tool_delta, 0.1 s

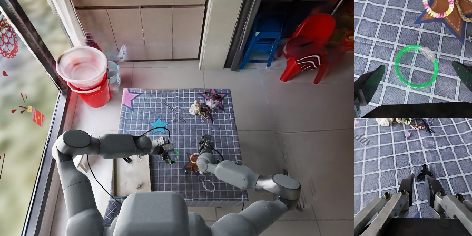R 204 1228 551, 14 71 69, 98 0 -20, 21. L 2 1264 465, 48 86 15, 28 0 -96, 99. Camera 1291, 2 87 50, 100 -2 0

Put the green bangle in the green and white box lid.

R500500500500500500499 L494500511500500500501
